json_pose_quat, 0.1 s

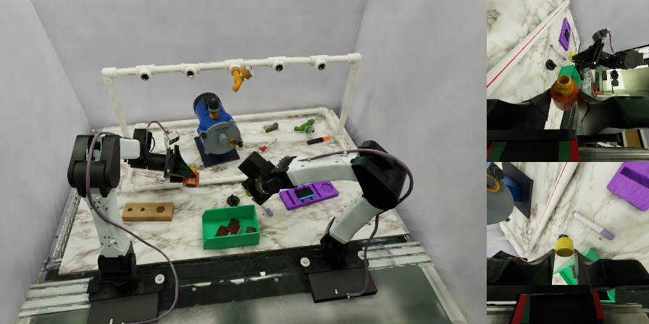R 237 -89 99, 66 4 -75, -60 -58 -56, 37. L 301 109 134, -2 -97 -26, -44 -22 87, 52. Camera -425 22 886, 71 -9 -70, -12 -99 0
{"right": {"position": [0.237, -0.089, 0.099], "rotation": [0.179, -0.834, 0.424, -0.305], "gripper": 0.037}, "left": {"position": [0.301, 0.109, 0.134], "rotation": [0.595, 0.772, -0.184, 0.129], "gripper": 0.052}}

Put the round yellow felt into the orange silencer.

{"right": {"position": [0.251, -0.056, 0.115], "rotation": [0.228, -0.788, 0.430, -0.378], "gripper": 0.000}, "left": {"position": [0.316, 0.117, 0.132], "rotation": [0.595, 0.789, -0.122, 0.090], "gripper": 0.011}}
